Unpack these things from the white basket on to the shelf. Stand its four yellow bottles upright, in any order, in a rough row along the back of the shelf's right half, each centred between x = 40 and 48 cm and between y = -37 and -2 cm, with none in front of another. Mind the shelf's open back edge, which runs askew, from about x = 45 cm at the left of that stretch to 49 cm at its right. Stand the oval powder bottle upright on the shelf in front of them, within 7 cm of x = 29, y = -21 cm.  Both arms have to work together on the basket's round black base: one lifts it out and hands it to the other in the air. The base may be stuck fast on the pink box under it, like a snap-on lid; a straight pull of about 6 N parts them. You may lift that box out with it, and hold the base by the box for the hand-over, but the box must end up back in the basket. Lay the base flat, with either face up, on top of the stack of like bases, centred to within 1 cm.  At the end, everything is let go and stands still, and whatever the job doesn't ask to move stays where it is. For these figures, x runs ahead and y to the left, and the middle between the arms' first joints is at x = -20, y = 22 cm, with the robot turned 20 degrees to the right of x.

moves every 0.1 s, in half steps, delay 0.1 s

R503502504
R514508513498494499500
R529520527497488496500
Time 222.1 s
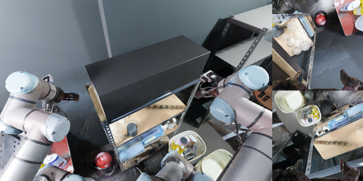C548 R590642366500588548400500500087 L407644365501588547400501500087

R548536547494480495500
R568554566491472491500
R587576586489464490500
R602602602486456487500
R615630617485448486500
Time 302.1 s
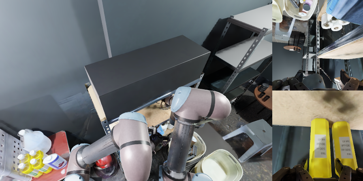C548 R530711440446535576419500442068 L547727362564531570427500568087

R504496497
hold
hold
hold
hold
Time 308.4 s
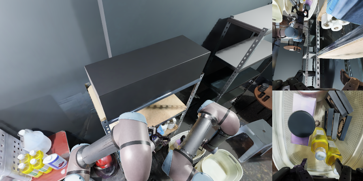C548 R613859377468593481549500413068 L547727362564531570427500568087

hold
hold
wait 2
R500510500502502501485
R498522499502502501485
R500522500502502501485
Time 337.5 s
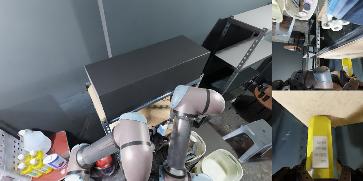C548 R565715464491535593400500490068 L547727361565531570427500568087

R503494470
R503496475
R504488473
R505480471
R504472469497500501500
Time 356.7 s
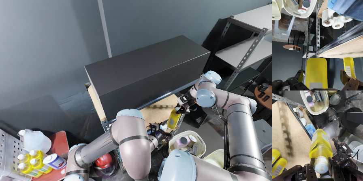C548 R561686373463593500497499400033 L553726368565531570427501568087

R474502499 L534502536
R476502500 L532502535
R483502499 L529502532502500501493
R487502498 L525502527502500501493
R494500499 L517502519500500500460
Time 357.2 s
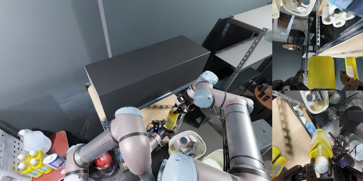C548 R557687373463593500497499400033 L558726373565531570427500568087

R496500500 L512502512499500502460
L507502508499500502460
L505502504499500502460
L503500504500500500460
L502500501500500500460
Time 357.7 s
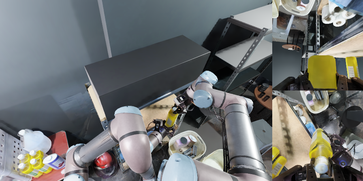C548 R557687373463593500497499400033 L560727375564531570426500568055

L500500500500500500460
L500500500500500500460
R499502497500500500540 L500500500500500500460
R499502497500500500540
R499502497500500500540
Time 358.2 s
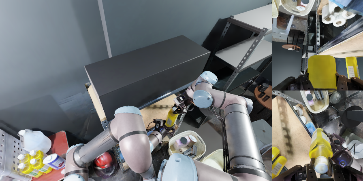C548 R557687373462593501497499400033 L560727375564531570426500568055

R500502500500500500540
R500508500503508512540
R500514500505516522529
R501520503508524535514
R501524503509530542509
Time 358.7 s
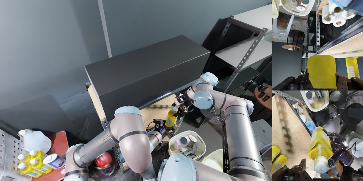C548 R556687373459591502495500400075 L560727375564531570427500568055

R500526504511532547500
R500526504511534547500
R500528504512534550500
R500530504513536548500
R499532506513536548500
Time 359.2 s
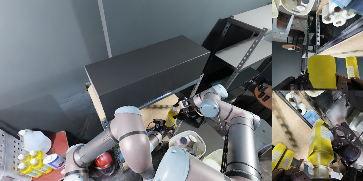C548 R556691373440578515478502402082 L560727375564531570426500568055

R499534506513536546500
R500528504511528536500
R500528504511526532500
R500528504509524527500
R500528504510524525500
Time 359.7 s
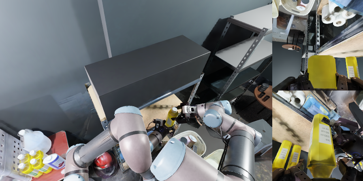C548 R555696374428562530462501407082 L560727375564531570426500568055

R500524504508520520500
R500522504509518518500
R501522503508518515500
R501522503509516513500
R501520503507516512500
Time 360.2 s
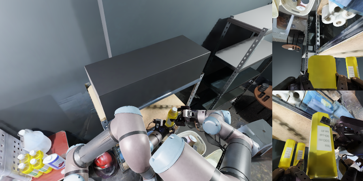C548 R555700375425553541453501412082 L560727375564531570426500568055

R503520504507514512500
R503518504506514510500
R503514504505510509500
R501512503505510507500
R501512503504508506500
